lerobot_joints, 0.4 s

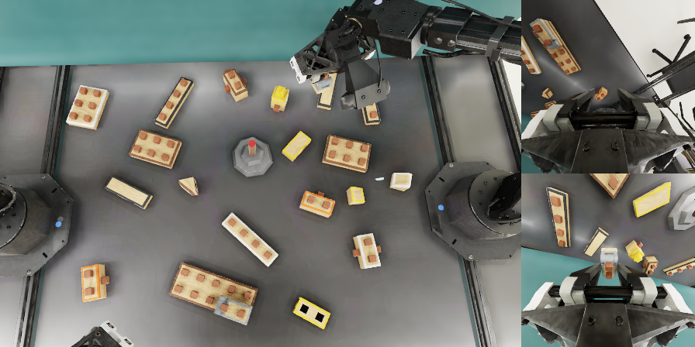R joints -40 9 15 -5 55 -148, 278 -150 101, 17 10 -98, -36 93 3, 30. L joints -44 0 12 0 81 -2, -234 219 175, 4 4 -100, -75 66 0, 50. Camera -120 -7 704, 29 -2 -96, -3 -100 1
{"right_j1.pos": -39.8, "right_j2.pos": 9.4, "right_j3.pos": 15.3, "right_j4.pos": -4.9, "right_j5.pos": 54.9, "right_j6.pos": -148.4, "right_grip.pos": 50, "left_j1.pos": -43.6, "left_j2.pos": 0.0, "left_j3.pos": 12.1, "left_j4.pos": -0.4, "left_j5.pos": 81.2, "left_j6.pos": -2.2, "left_grip.pos": 82}

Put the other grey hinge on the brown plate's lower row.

{"right_j1.pos": -26.5, "right_j2.pos": 18.3, "right_j3.pos": -4.1, "right_j4.pos": -1.6, "right_j5.pos": 65.3, "right_j6.pos": -148.6, "right_grip.pos": 0, "left_j1.pos": -57.4, "left_j2.pos": -15.2, "left_j3.pos": 27.4, "left_j4.pos": -0.4, "left_j5.pos": 80.8, "left_j6.pos": -3.3, "left_grip.pos": 83}
